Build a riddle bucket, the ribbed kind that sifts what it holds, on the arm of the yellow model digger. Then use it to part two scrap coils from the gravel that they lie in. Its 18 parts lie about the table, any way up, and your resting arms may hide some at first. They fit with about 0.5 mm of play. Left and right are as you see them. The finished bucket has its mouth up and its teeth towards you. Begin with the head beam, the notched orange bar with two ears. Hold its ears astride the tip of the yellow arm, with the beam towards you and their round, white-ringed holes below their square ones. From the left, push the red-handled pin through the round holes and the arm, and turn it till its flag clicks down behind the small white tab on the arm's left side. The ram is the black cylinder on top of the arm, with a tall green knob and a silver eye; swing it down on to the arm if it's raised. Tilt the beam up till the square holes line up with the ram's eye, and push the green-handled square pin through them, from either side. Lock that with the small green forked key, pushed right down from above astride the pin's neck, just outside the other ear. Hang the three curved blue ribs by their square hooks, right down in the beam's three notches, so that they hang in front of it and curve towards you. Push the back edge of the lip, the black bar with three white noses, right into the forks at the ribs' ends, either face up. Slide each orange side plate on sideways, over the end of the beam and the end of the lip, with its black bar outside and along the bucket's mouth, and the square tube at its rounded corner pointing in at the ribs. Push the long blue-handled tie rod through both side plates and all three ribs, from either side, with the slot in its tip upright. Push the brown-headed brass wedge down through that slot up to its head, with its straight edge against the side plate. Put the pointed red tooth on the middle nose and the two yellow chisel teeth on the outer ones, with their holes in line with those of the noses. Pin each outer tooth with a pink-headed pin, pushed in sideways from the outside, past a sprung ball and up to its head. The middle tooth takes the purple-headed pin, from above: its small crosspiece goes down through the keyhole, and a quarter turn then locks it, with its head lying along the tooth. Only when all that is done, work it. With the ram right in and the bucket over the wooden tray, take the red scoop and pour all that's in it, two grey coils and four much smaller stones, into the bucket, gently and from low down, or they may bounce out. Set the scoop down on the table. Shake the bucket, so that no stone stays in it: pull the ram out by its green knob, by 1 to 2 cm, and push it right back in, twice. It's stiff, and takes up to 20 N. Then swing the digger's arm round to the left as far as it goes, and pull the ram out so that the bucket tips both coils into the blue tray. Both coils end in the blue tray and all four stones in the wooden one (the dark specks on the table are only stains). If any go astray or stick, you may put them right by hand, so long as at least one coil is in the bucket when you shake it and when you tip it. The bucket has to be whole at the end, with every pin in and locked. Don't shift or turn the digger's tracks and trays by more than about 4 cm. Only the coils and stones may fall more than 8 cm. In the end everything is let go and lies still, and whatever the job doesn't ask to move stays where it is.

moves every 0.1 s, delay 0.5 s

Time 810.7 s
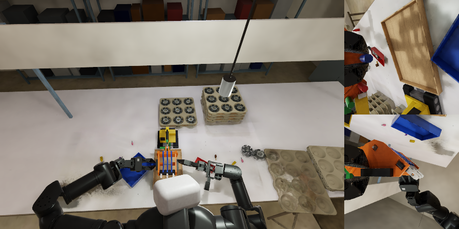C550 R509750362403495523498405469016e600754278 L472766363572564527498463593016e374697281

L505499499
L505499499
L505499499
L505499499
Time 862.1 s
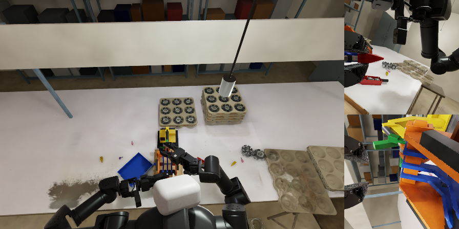C550 R483730379430531565430491429037e586750305 L495757338596511526500592461017e378724265

L500502504
L500502504
L500502504
L500502504
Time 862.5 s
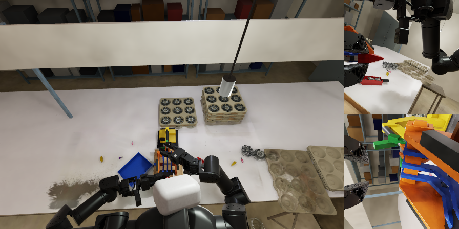C550 R483730379430531565430491429037e586750305 L495758340596511526500592461017e379726266

L500502504
L500502504
L500501503
hold
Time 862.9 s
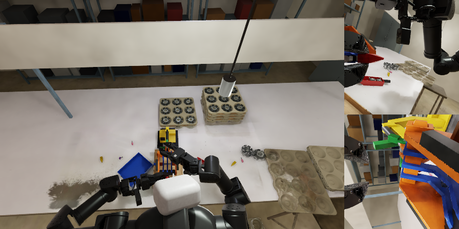C550 R483730379430531565430491429037e586750305 L495758341596511527501592462017e380727266

hold
hold
hold
L499500501500500500521
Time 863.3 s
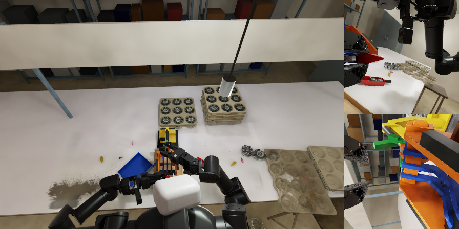C550 R483730379430531565430491429037e586750305 L495759342596511527501593462017e380728267

L499500501500500500521
L500500501500500500519
L501500499500500500508
hold
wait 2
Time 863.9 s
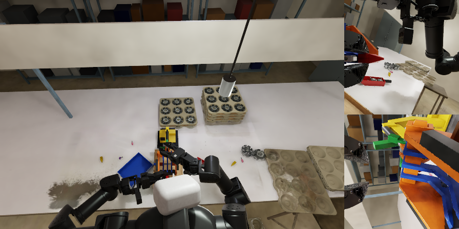C550 R483730379430531565430491429037e586750305 L495759343596511527500593462024e380728267

hold
hold
hold
hold
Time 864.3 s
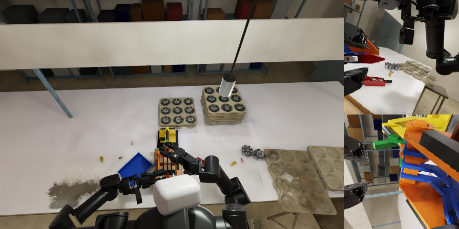C550 R483730379430531565430491429037e586750305 L495759343596511527501593462037e380728267

hold
L492499498e496493499
L477497494e489478496
L473497493e487474496
L483500497e493485498
L495501499
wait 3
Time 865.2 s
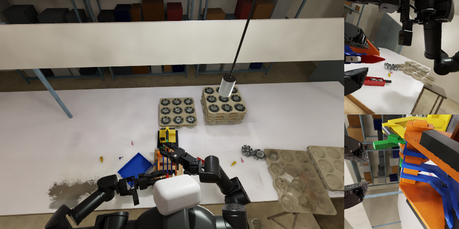C550 R483730379430531565430491429037e586750305 L490758341596510527501593462037e378724266

hold
L497498500503502501500e499497503
L489495498511506504500e496487508
L478495497519510508500e492476512
